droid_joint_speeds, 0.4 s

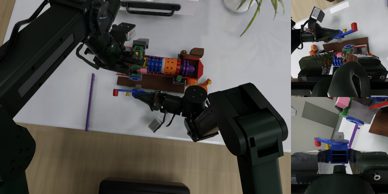R joints 20 153 60 75 -55 -131, 374 44 112, 21 96 -16, 31 -22 -92, 28. L joints -15 131 108 -66 20 3, 411 84 225, -11 -32 -94, 31 89 -34, 29. Camera 207 12 773, 24 2 -97, 7 -100 0

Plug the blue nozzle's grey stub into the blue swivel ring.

[0.01, 0.56, 0.55, 0.58, -0.16, 1.20, 1.00, 0.26, -0.59, -1.06, 1.17, -0.42, -0.04, 0.65]
